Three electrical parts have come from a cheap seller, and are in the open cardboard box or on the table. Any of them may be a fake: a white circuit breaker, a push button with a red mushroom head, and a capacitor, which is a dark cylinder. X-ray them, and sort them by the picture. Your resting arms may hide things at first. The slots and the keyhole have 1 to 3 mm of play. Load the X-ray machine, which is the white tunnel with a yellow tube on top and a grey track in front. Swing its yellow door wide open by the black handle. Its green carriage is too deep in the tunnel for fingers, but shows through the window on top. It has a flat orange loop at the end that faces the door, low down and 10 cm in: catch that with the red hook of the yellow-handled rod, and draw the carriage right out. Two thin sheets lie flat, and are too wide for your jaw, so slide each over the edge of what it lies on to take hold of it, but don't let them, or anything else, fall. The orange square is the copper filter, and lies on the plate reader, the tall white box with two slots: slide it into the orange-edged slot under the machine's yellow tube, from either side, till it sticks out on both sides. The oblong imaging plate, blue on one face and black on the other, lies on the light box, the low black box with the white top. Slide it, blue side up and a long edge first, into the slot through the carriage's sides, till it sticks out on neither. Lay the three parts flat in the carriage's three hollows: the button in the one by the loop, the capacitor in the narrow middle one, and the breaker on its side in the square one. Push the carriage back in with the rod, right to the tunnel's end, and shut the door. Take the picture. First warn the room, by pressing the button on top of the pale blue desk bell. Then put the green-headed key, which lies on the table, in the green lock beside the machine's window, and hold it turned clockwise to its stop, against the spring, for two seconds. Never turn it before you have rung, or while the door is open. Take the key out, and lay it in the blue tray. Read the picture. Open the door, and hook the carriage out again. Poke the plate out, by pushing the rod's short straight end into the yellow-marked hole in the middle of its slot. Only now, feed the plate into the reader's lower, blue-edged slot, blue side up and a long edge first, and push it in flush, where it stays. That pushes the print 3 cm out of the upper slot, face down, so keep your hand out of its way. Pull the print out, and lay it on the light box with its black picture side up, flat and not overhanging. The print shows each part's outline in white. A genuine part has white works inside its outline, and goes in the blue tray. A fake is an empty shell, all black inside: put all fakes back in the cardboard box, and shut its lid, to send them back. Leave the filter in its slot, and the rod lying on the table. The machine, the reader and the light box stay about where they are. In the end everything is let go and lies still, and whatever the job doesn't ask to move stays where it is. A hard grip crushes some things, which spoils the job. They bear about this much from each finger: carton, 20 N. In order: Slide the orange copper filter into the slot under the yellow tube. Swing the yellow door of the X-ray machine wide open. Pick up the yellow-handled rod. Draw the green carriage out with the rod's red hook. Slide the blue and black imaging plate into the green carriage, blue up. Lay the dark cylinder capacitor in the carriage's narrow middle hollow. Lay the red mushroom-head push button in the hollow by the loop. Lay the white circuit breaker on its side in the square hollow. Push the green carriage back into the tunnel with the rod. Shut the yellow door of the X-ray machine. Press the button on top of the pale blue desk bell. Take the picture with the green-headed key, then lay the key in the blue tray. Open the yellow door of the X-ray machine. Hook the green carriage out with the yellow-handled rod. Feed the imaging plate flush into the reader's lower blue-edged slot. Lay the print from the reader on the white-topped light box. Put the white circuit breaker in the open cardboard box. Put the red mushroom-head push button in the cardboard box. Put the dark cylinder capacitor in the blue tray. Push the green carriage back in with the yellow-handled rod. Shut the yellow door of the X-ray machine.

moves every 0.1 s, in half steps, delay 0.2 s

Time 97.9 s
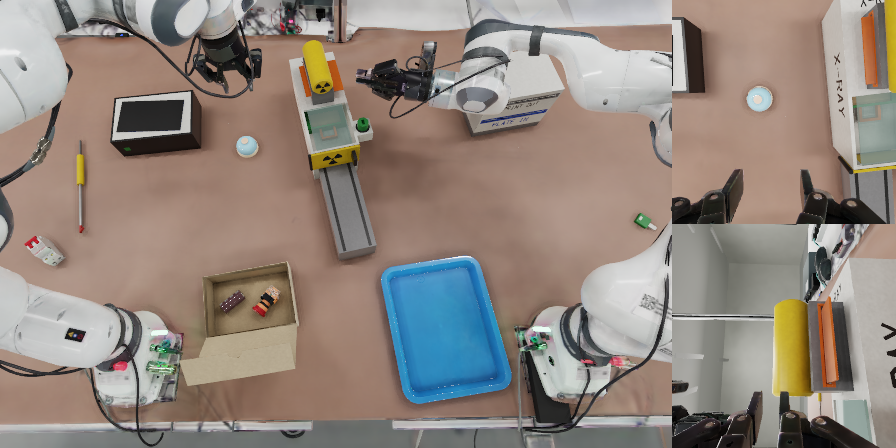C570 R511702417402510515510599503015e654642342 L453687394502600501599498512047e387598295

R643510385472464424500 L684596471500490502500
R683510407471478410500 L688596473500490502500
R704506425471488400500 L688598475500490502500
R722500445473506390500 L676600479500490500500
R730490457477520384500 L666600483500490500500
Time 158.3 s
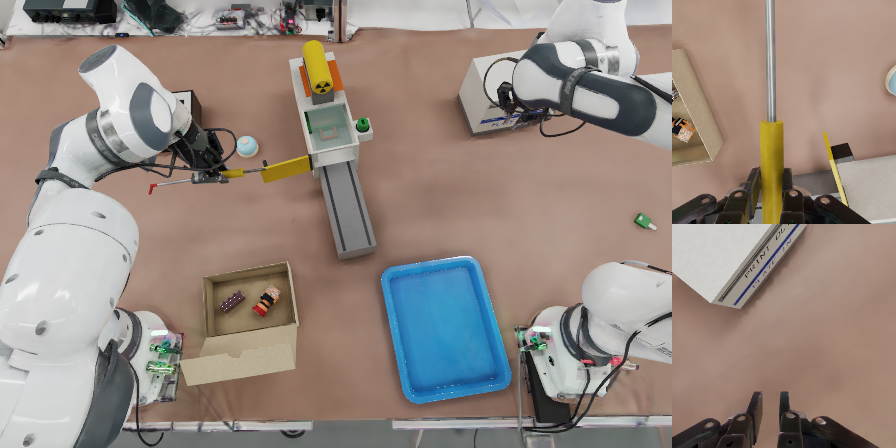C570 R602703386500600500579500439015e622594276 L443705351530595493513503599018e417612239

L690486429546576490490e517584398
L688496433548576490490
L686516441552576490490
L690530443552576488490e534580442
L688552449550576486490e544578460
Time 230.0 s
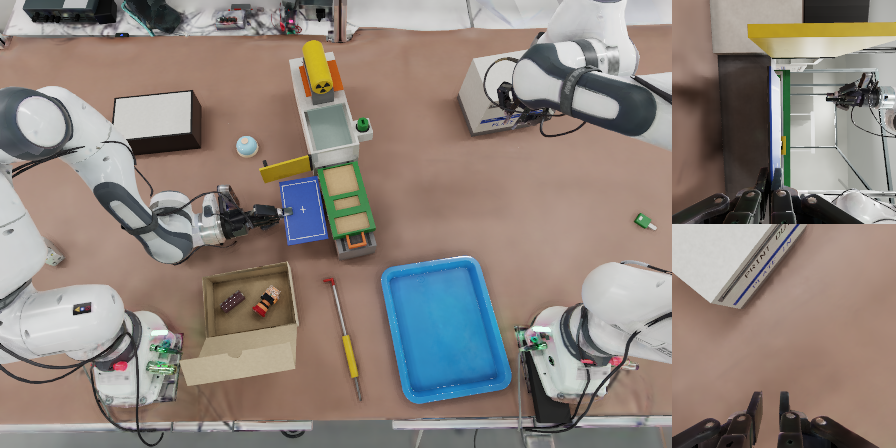C570 R602703386500600500579500439015e622594276 L470744348598500521500400500003e369629337

L514502504
L514502504
L512502506
L508504506
L506504506
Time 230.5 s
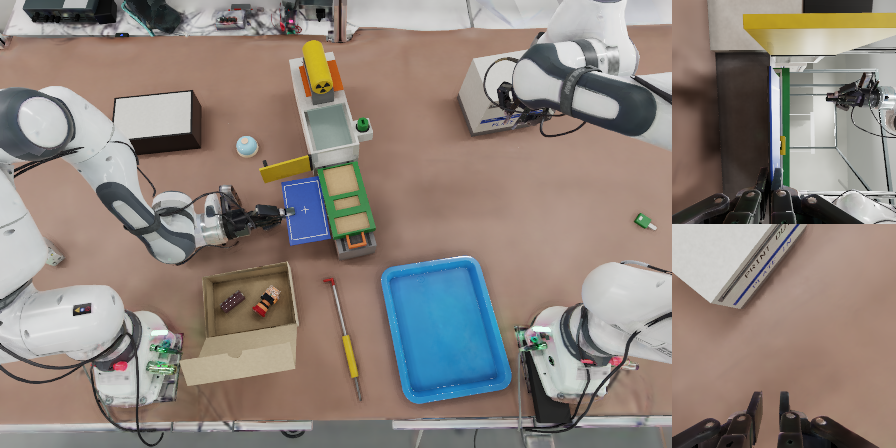C570 R602703386500600500579500439015e622594276 L472743348598500522500400501003e370629337

L506504504
L506504504
L506504504
L506504504
L504504504
L502504502
hold
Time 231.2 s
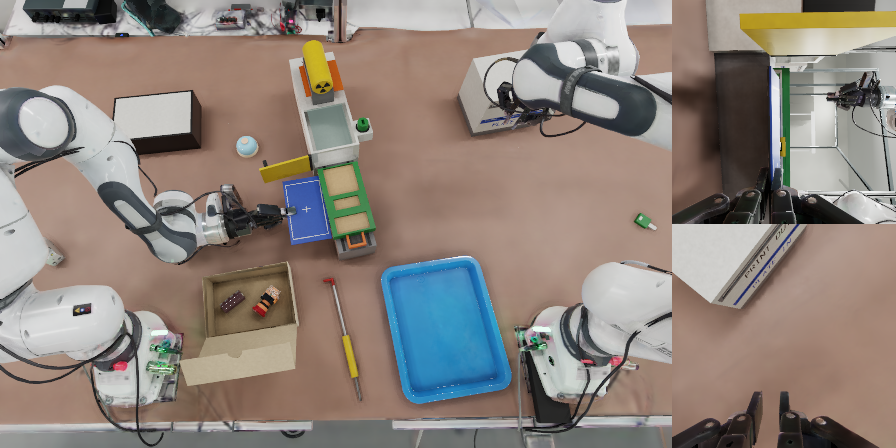C570 R602703386500600500579500439015e622594276 L472743349598500521500400500003e371629337

hold
hold
hold
hold
hold
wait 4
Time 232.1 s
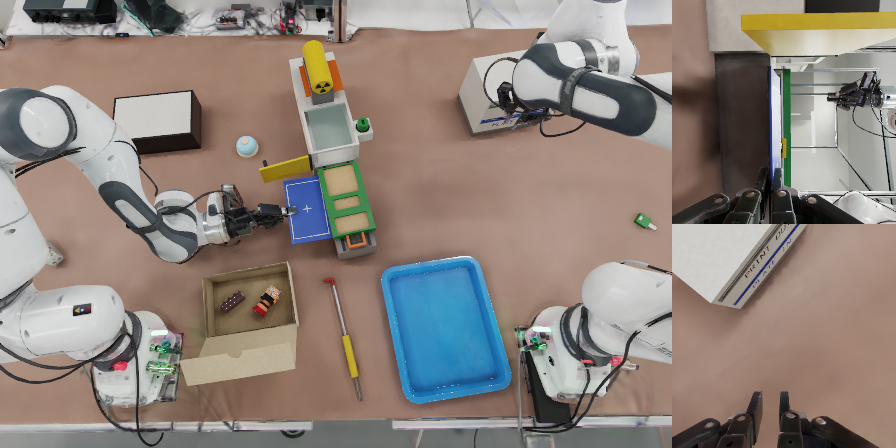C570 R602703386500600500579500439015e622594276 L473744349598500521500400500003e371630337

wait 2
L498500502
L498500504
L496500508
L496500510
L496500512502502500497
L494500512
L494500508
L494500504
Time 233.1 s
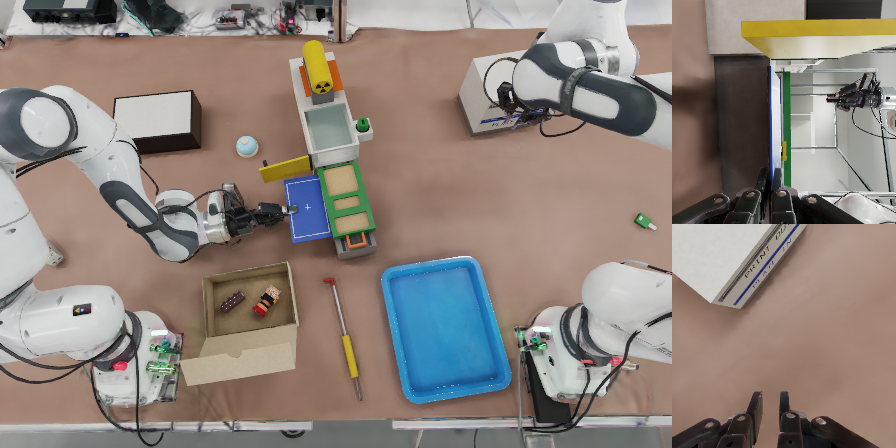C570 R602703386500600500579500439015e622594276 L473744350598500522500400499003e370630337

L494500504
L496500504
L498502504
L502502506
L506500506
L508500506
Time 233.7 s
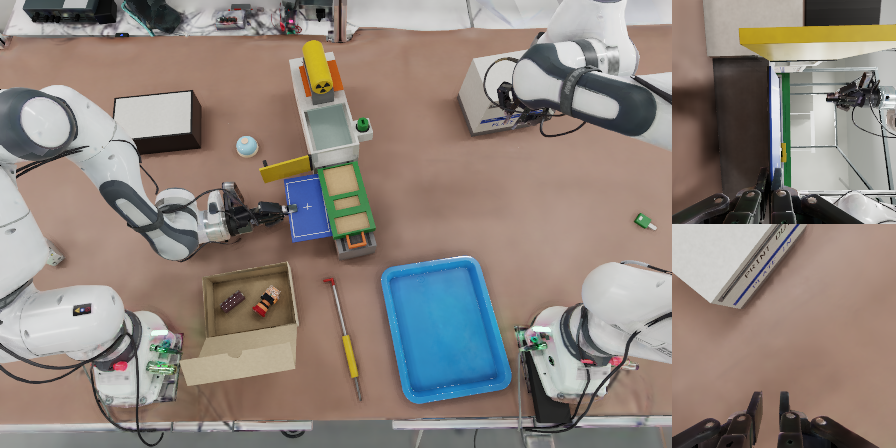C570 R602703386500600500579500439015e622594276 L473744351598500521500400499003e370630337

L512500506
L514500506
L516500508
L516500508
L516500508
L514500506
L514500506
L512500504
L508500504
L504500502
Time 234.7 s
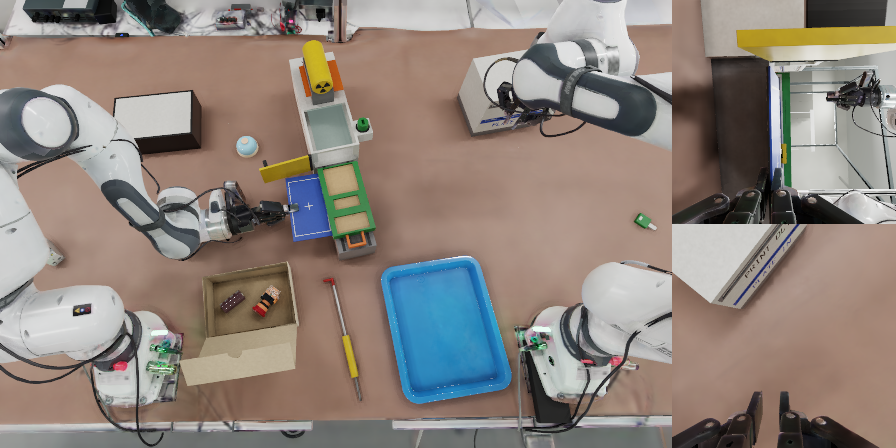C570 R602703386500600500579500439015e622594276 L474744351598500520500400499003e371630338

hold
hold
hold
hold
hold
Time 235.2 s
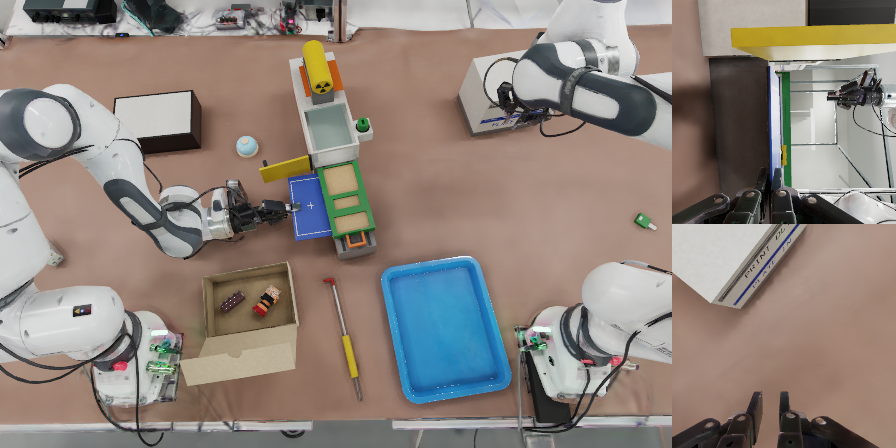C570 R602703386500600500579500439015e622594276 L475744352598500520500400499003e372630338

hold
L498500496500496502497
L498500494500492502497
L502498492500490502497
L502498488502488502497
L502498490504490500497
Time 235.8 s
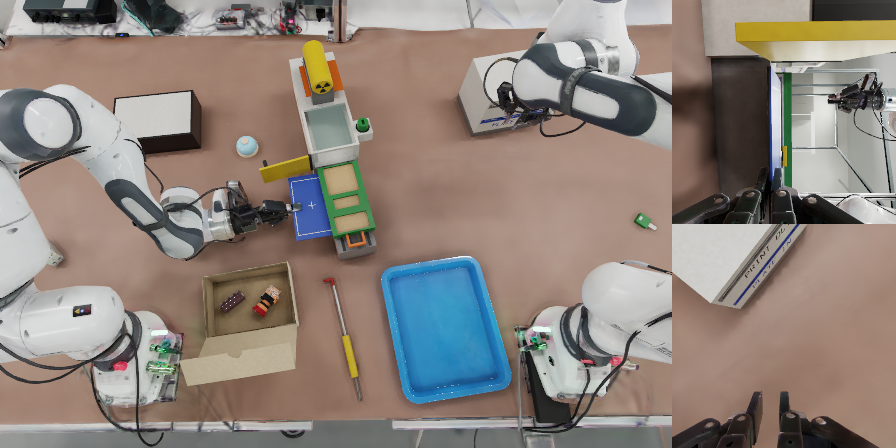C570 R602703386500600500579500439015e622594276 L476744352597500523500400501003e372630338

L502498492504494500497
L500498492
L498498494
L498498494
L498498494
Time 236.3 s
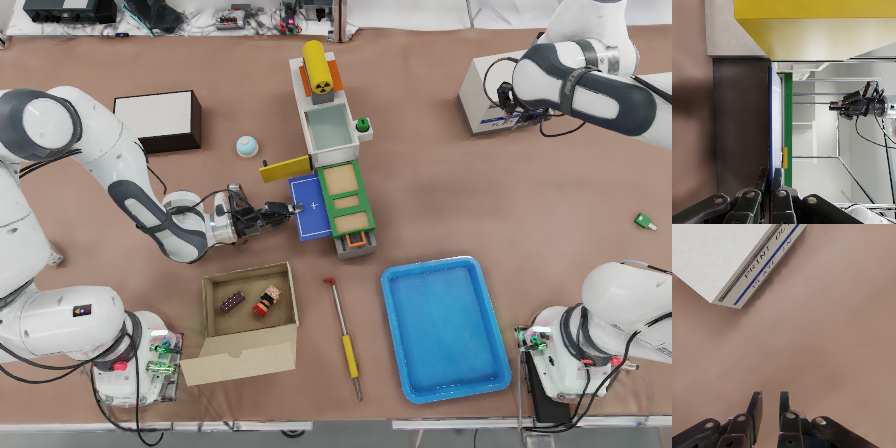C570 R602703386500600500579500439015e622594276 L477744351597501526501400501003e372630338

L498498494
L498498494
L498498494
L498498494
L498498494
L498500494
L498500496
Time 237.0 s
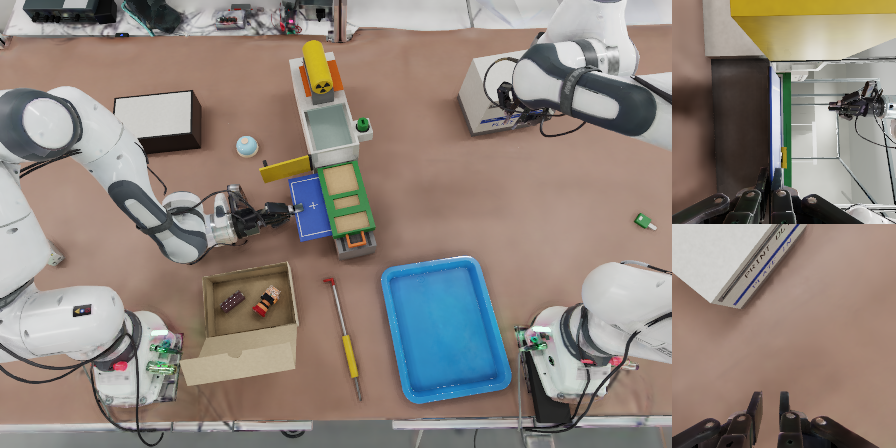C570 R602703386500600500579500439015e622594276 L477744351596501527501400500003e372630338

L498500496
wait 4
L500500500
L502500500
L506500502
L512500502
L520498506
L530498508
L542498510
L552500514
L560500514
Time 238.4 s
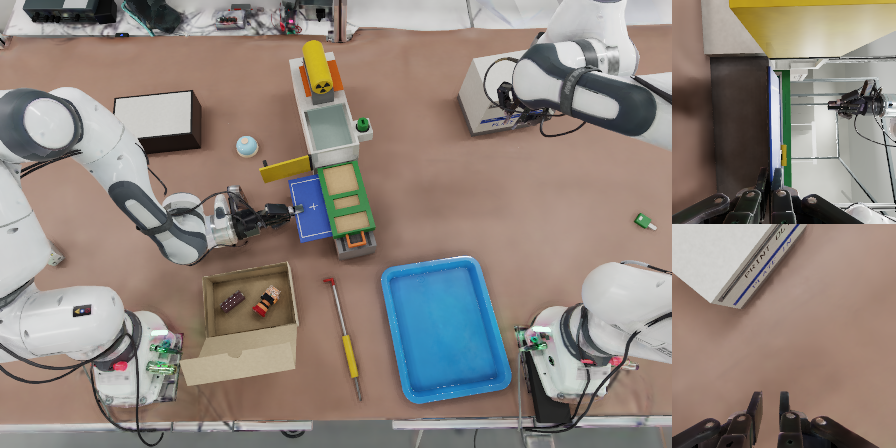C570 R602703386500600500579500439015e622594276 L477744351596500527501400499003e373631338

L564500516
L562500516
L558500516
L550500514
L544500512
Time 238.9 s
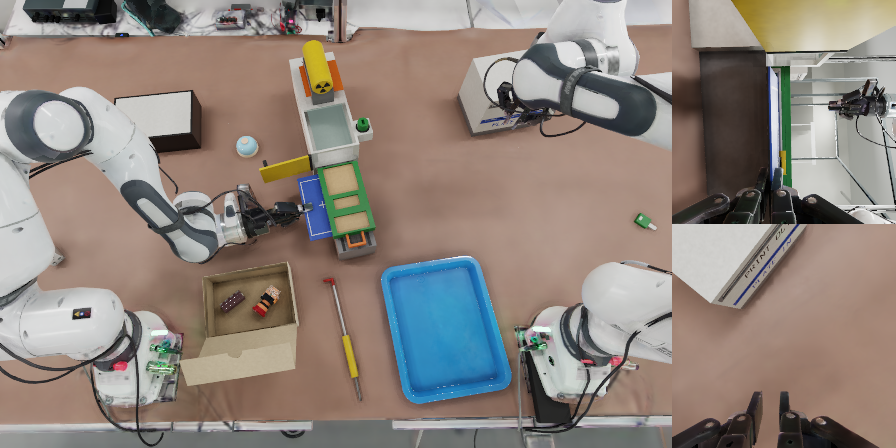C570 R602703386500600500579500439015e622594276 L484744352596500527500400499003e376632339

L534500510
L528500510
L524500508
L524498508
L524498508
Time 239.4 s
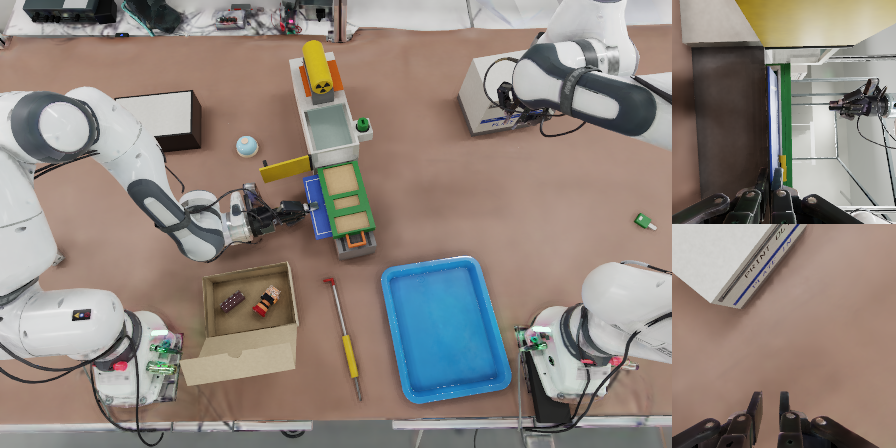C570 R602703386500600500579500439015e622594276 L487744352596499527500400499003e378633339

L522500508
L514500506
L506500504
hold
hold
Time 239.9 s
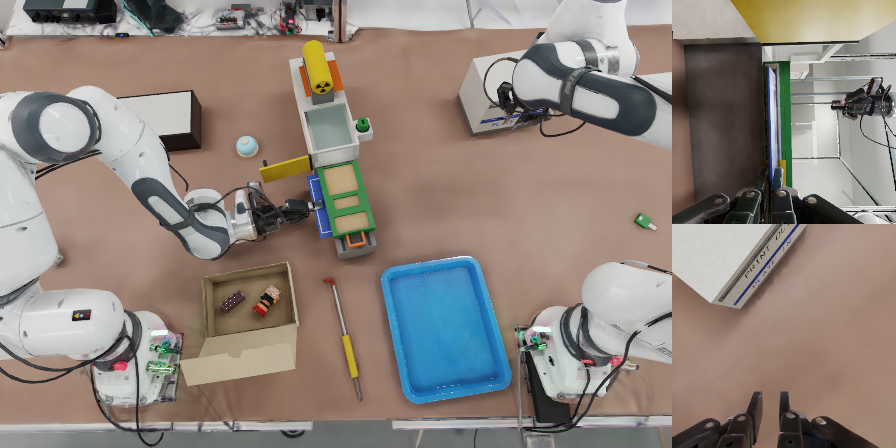C570 R602703386500600500579500439015e622594276 L490744353596500526501400499003e379633339

hold
hold
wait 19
L498500500500498502519
L498500500500498502519
L498500500500498502519
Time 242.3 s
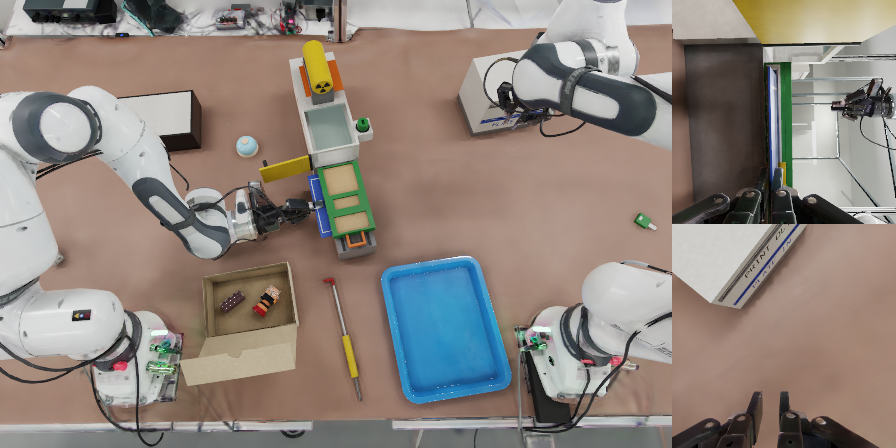C570 R602703386500600500579500439015e622594276 L490744354596500527500400499003e379633339

L498498498500500500507
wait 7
L496498498
L490498498
L478498494
L466496492
L456496488504500500500
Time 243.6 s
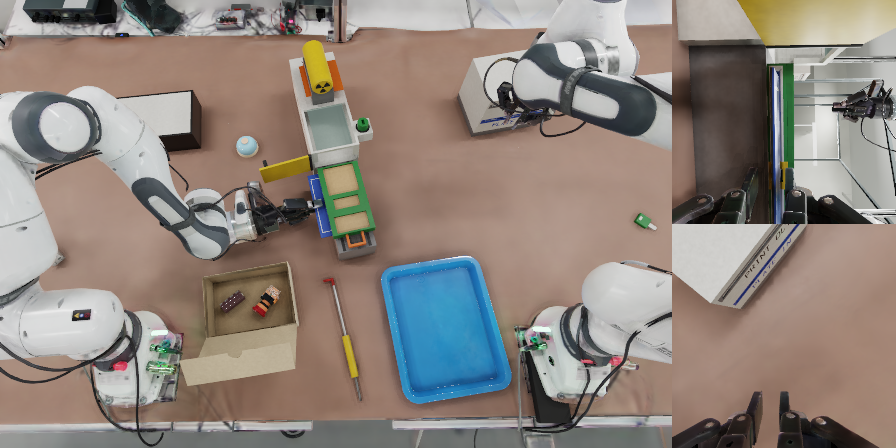C570 R602703386500600500579500439015e622594276 L489744354596501527501400500022e378633339

L450492486506502500500
L456488486512502500500
L464486488516504500500
L478486490524504502500
L488486492528504502500
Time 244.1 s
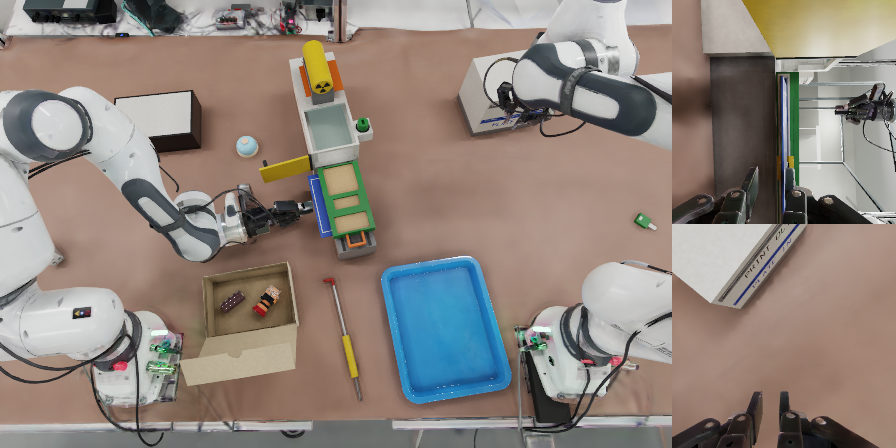C570 R602703386500600500579500439015e622594276 L482745353596503529503400499022e375632339

L494486492532504504500
L496488492532506504500
L498490492534506504500
L500490492534506504500
L502490490534506504500
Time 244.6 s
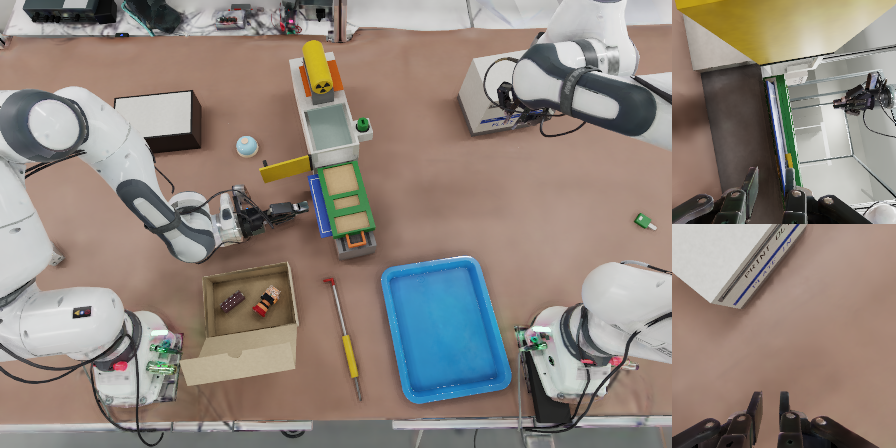C570 R602703386500600500579500439015e622594276 L480745353595502530507402483022e375631338

L504492488534506506500
L504492488534508506500
L504492488534508506500
L504490490534506506500
L504490490534506506500
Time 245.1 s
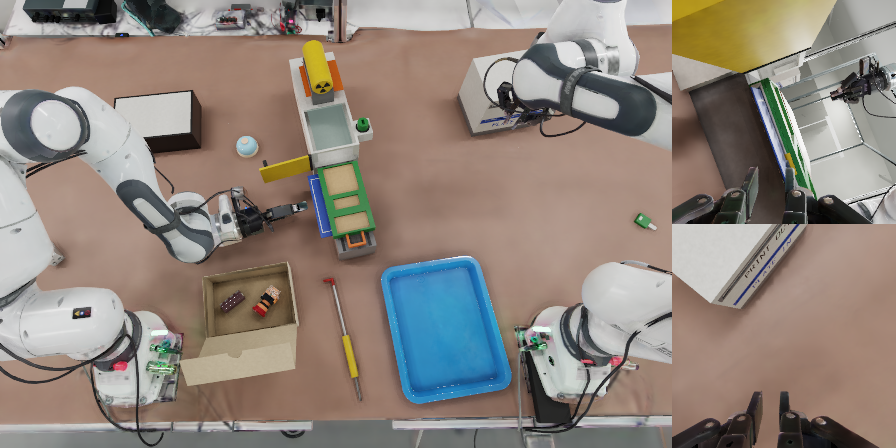C570 R602703386500600500579500439015e622594276 L479745353595501530512407465022e375631338

L504490490532506506500
L504492490530506504500
L504492490524506504500
L504492490520506502500
L504492490514506500500
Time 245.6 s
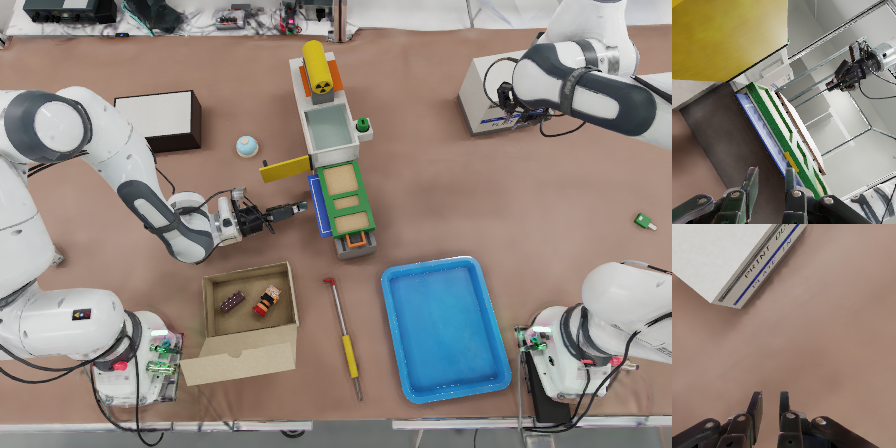C570 R602703386500600500579500439015e622594276 L479745353596501529516415450022e376630338

L504492490510506500500
L504494490508506500478
L504494490506506500478
L504494488506506498480
L504496492504504498495
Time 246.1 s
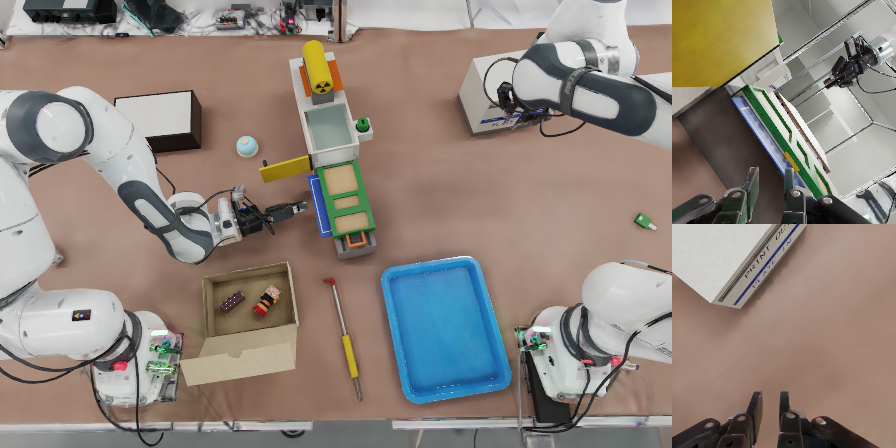C570 R602703386500600500579500439015e622594276 L479744353596500529516417446006e377630337

L502498494
hold
hold
hold
hold
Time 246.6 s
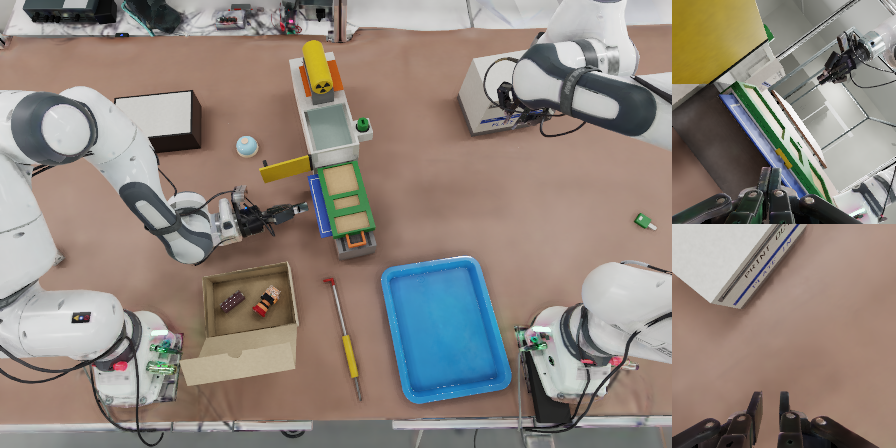C570 R602703386500600500579500439015e622594276 L480744352596499527515418444000e379630337

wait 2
L500500502
L502500502
L508500504
L514500506
L520500506
L528500508
L534502510
L540504514
L542506516
L546510518
L548514518496496504500
L548516518496496504500
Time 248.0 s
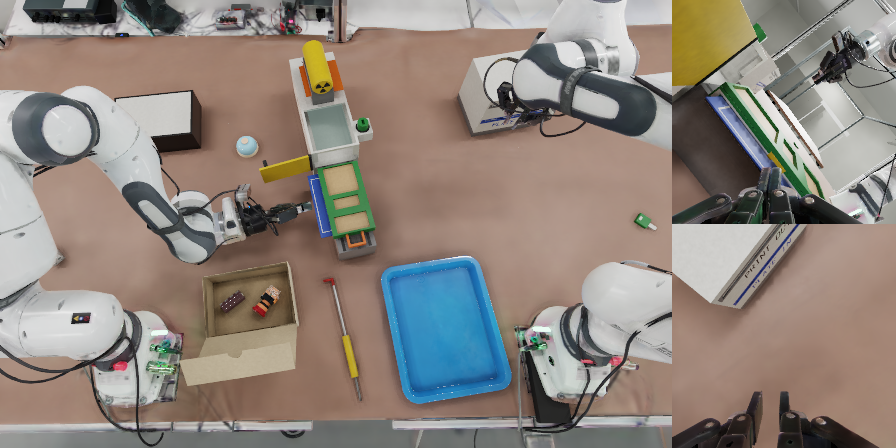C570 R602703386500600500579500439015e622594276 L483742352597497526513419443000e381629337

L548520518496496504500
L546520518496496504500
L540522518494496504500
L536524518494496504500
L528526516494496504500
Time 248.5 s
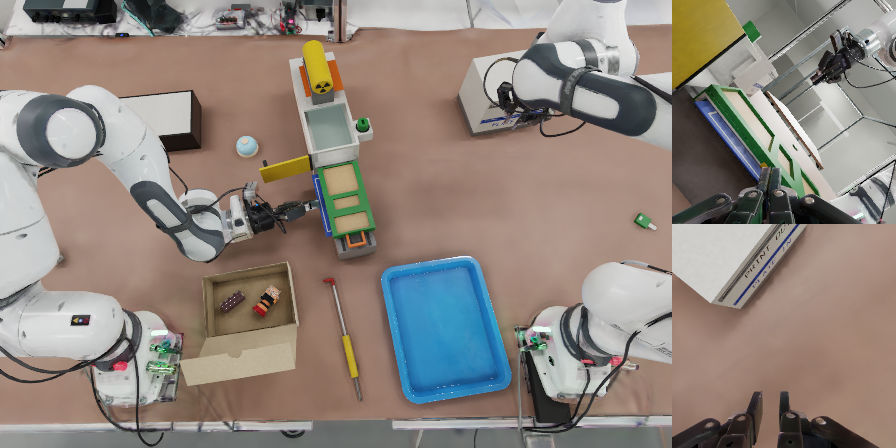C570 R602703386500600500579500439015e622594276 L488740353597497525513420442000e383629336

L524526514494496504500
L522528514492496504500
L520528514492496504500
L520528514492496504500
L518528512492496504500
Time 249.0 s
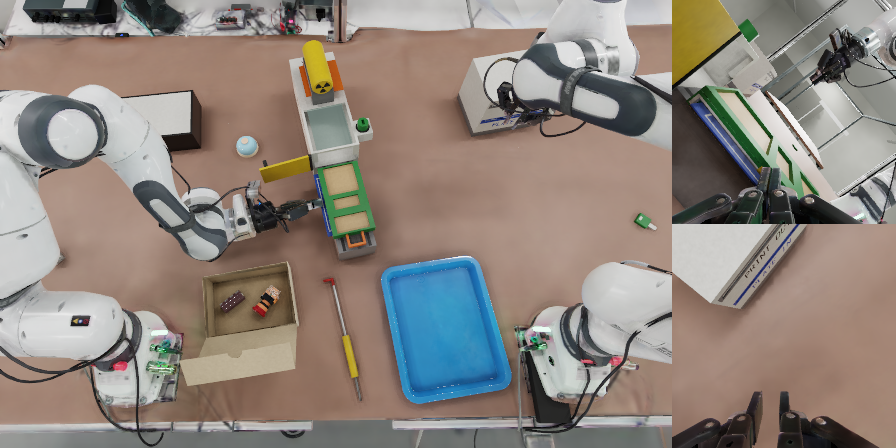C570 R602703386500600500579500439015e622594276 L490740353597497525513420442000e384629336

L512528508494496504500
L506528506494498504500
L506526506496498504500
L506526506496498504500
L506526506496498504500
L506526506496498504500
L506526506496498504500
L506526506496498504500
L506526506496498504500
L506526506496498504500
L506526506496498504500
L504526506496498504500
L502524504496498504500
L496522504496498504500
L490520502496498504500
L480518500496496504500
L472516500496496504500
L466518498496492504500
L458520498496488504500
L454522498496482504500
L454524498498480504500
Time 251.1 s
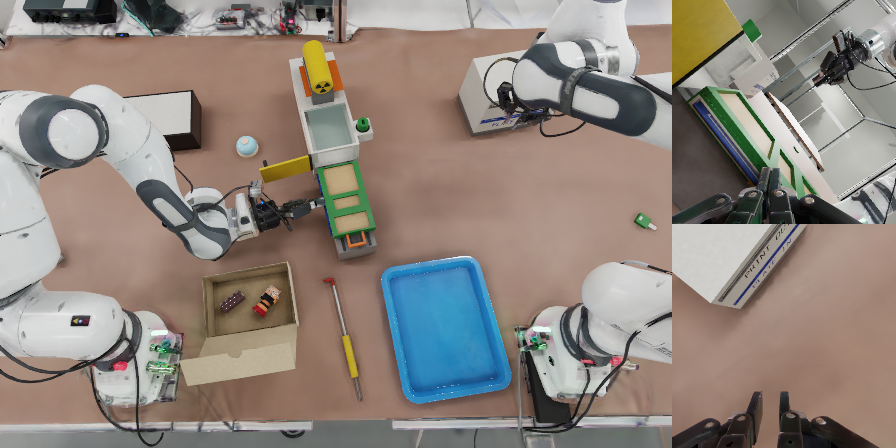C570 R602703386500600500579500439015e622594276 L490741354596497527514419444000e384630337

L462516498500482502500
L468502498502486498500
L474492502504490496500
L478484504504492494500
L480482504506492496500
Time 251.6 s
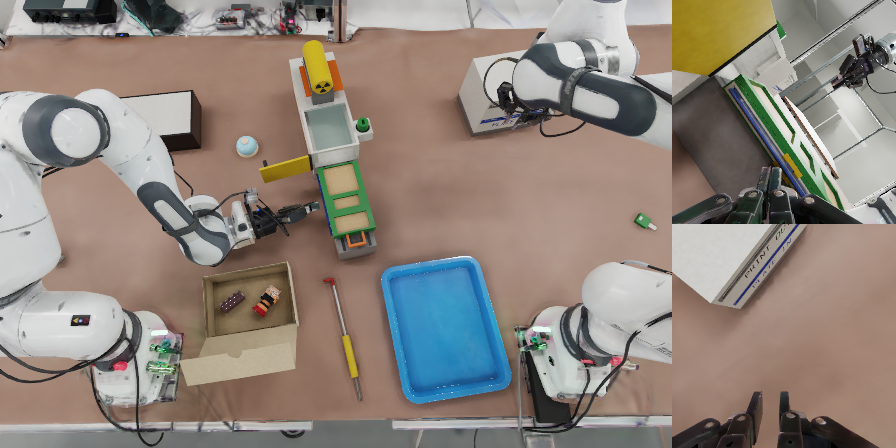C570 R602703386500600500579500439015e622594276 L487746354594502534521417448000e383632338

L482482504506492496500
L488480504506494496500
L494484502504496496500
L502488502
L510490502
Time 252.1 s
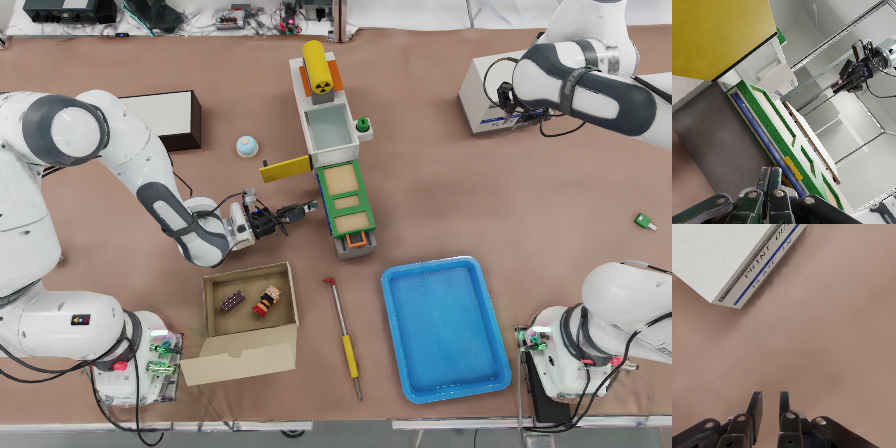C570 R602703386500600500579500439015e622594276 L486745354593501536521418447000e383632338

L516490502
L518490504
L518492504
L516494504
L514496504
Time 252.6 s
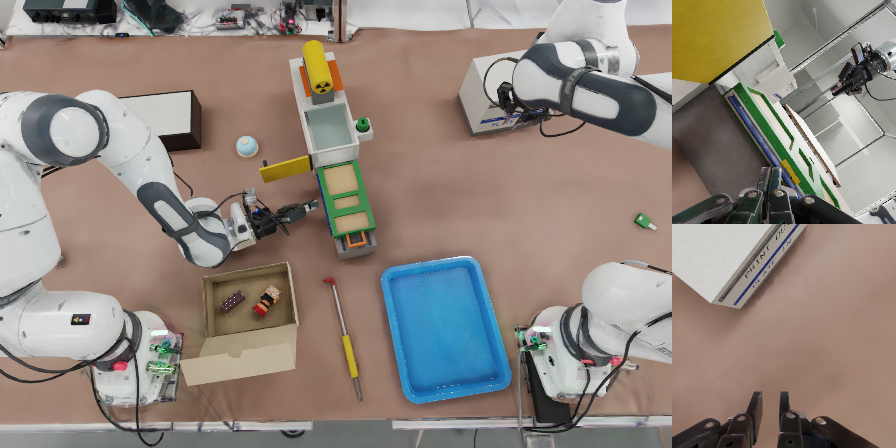C570 R602703386500600500579500439015e622594276 L487744354593500537521418447000e383632338

L512498504
L512498502
L512498502
L510500502
L508502500
L506504500
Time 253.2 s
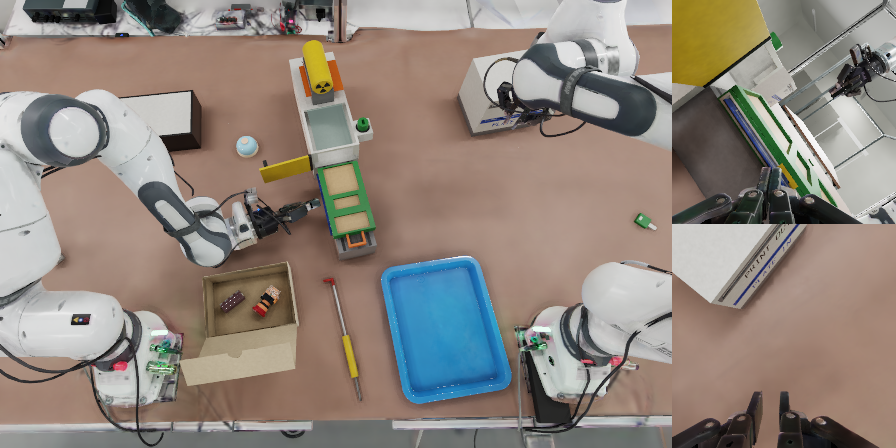C570 R602703386500600500579500439015e622594276 L488744355593499537521418447000e383632338

L504504498
hold
hold
hold
hold
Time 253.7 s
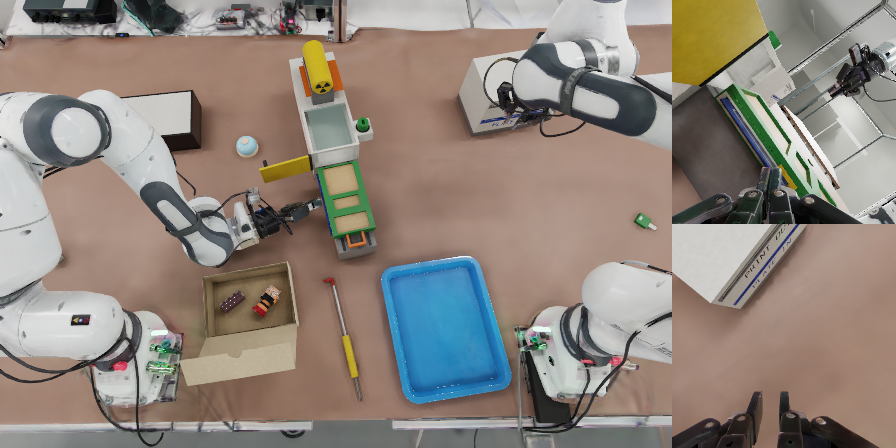C570 R602703386500600500579500439015e622594276 L489744355593499537521418446000e383632338

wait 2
L500500502
L504500502
L506500502
L512500502
L514500502
L516498502
L516498502
L514498500
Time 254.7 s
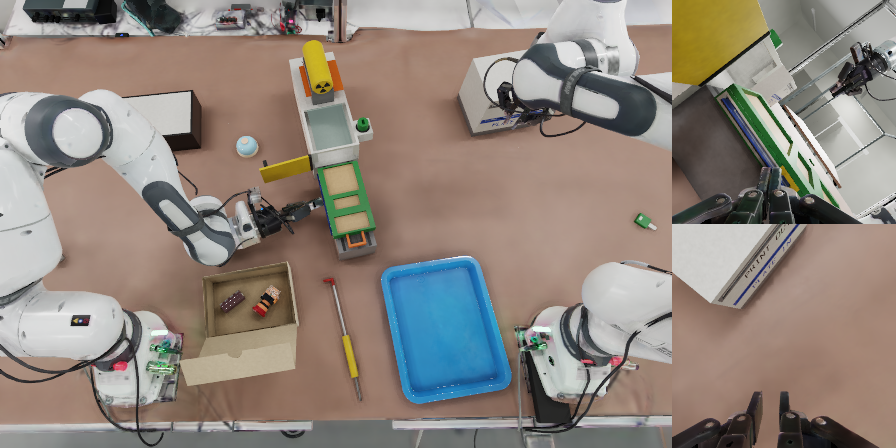C570 R602703386500600500579500439015e622594276 L490744356593500537521419446000e384632338

L512500500
L510500500
L510500500
L510500500
L510500500
L510500500
L510500500
L510500500
L510500500
L510500500
L510500500
L510500500
L510500500
L510500500
L504500498
L498500496
L482498494
L466498490
L456482488498500496540
L446466486500500494540
L450422484502500488540
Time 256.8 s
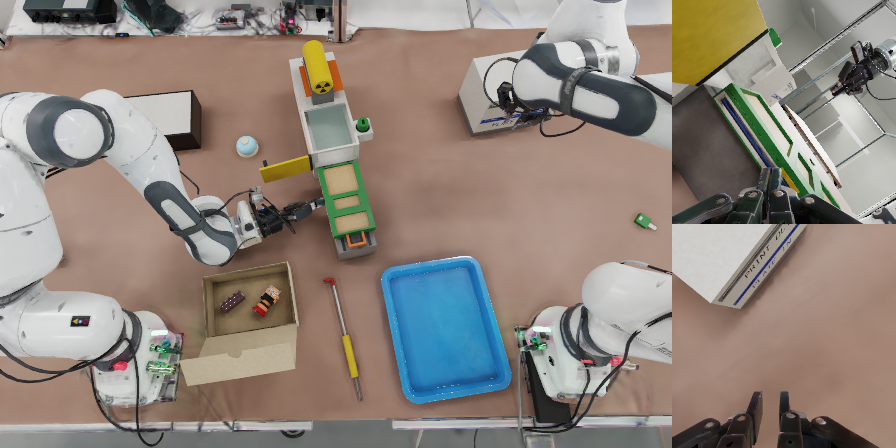C570 R602703386500600500579500439015e622594276 L490745356593500537522419446002e384632338

L456380484504500484540
L474336466504510480538
L486306448502520478526
L508302416496542480514
L525308386492564482500
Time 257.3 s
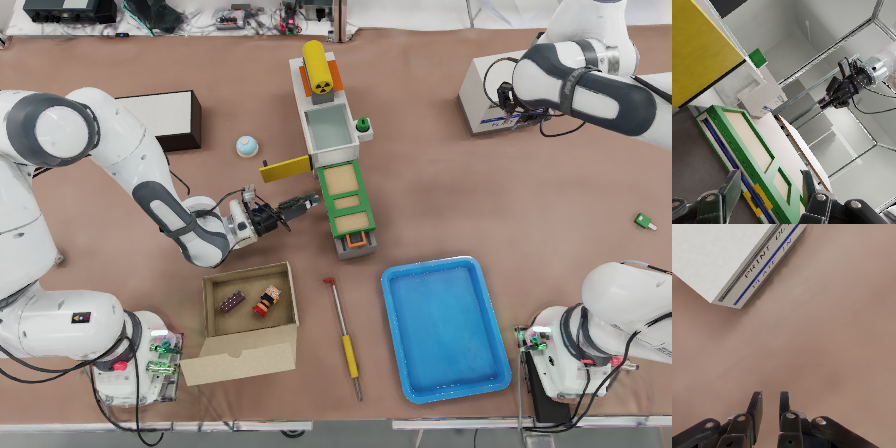C570 R602703386500600500579500439015e622594276 L489730355592492538515417446062e382624332

L541342362484586496500
L551376350480602510500
L545422352480608532500
L541450362484610548500
L521484378490602566500
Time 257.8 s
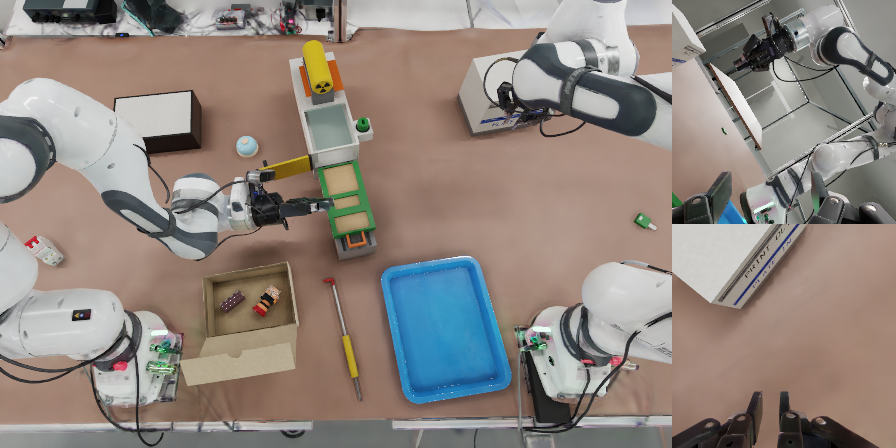C570 R602703386500600500579500439015e622594276 L500702331598486488482412456064e383607314

L503506388496594580500
L475530406503580594500
L452544420511568602500
L428556444523552610500
L410560461533542614500
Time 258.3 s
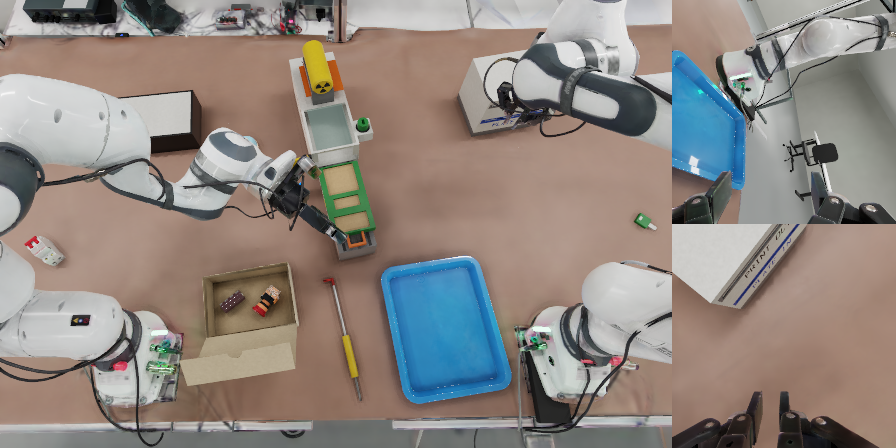C570 R602703386500600500579500439015e622594276 L503702309570525433502406467064e388601303

L392562485545528614500
L382558505555518612500
L374554529567504606500
L370548545577498600500
L360550547585492589500
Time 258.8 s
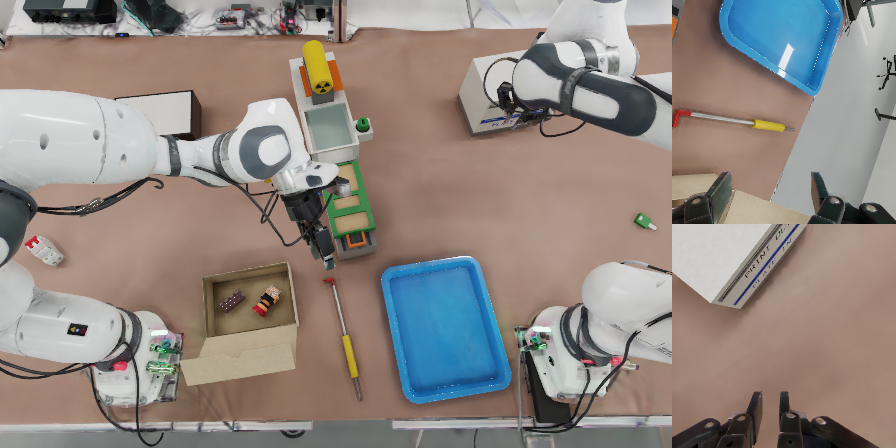C570 R602703386500600500579500439015e622594276 L489714303519574435549436441064e392598293

L352554543590490579500
L334570515580494560500
L318584493570498548500
L308590471552504536500
L304590463538506530500
